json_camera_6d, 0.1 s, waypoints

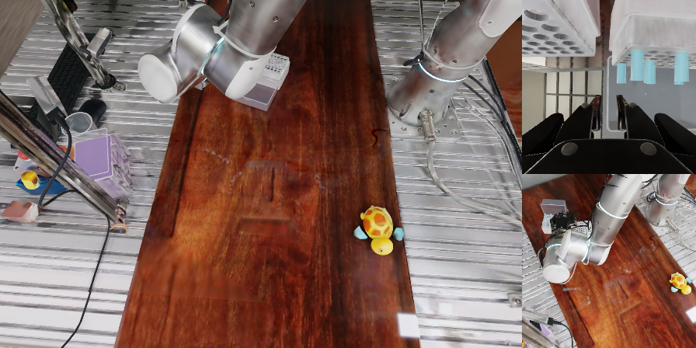R -13 -435 878, 46 -58 67, -88 -42 23, 16. Camera 691, 0 -45 -89
{"arm": {"position": [-0.013, -0.435, 0.878], "rotation": [-0.146, 0.694, 0.705, -0.875, -0.423, 0.234], "gripper": 0.016}}

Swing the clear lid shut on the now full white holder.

{"arm": {"position": [-0.014, -0.434, 0.876], "rotation": [-0.149, 0.692, 0.706, -0.874, -0.426, 0.233], "gripper": 0.016}}
